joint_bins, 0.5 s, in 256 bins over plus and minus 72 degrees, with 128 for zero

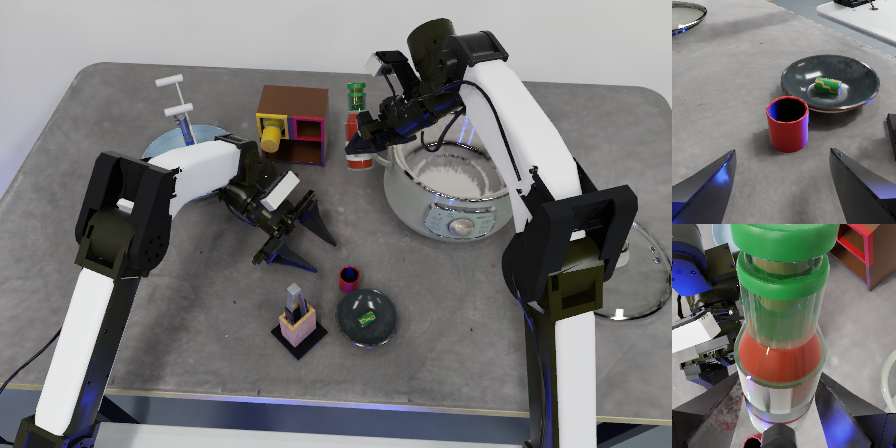R joints 18 127 131 -70 -35 -14, 454 -49 192, 10 65 -76, 69 -60 -41, 42. L joints -20 144 111 -75 66 115, 350 6 41, -45 -82 -36, -87 50 -5, 54. Camera -78 -30 726, 58 2 -81, 5 -100 1

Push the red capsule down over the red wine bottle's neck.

128 128 128 128 128 128 0 128 128 128 127 128 129 157
